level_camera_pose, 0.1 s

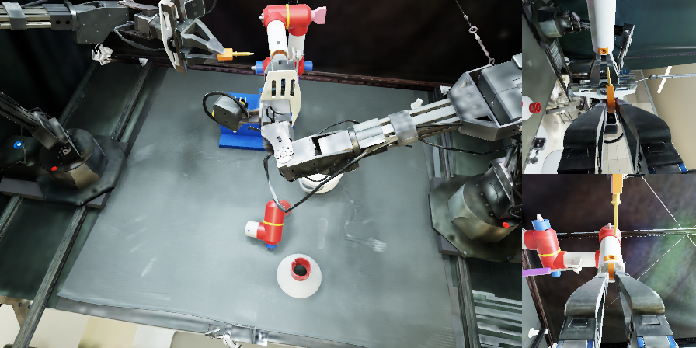R 27 447 529, -6 -4 100, 2 -100 -4, 5. L -83 440 542, 89 2 -46, 2 -100 -1, 7. Camera 777, -1 84 54, 100 2 0
R507612382494496600502400496005 L479610386589502454502400499007

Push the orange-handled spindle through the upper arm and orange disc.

R507612383495496600502400496000 L479610386589502454502400499000
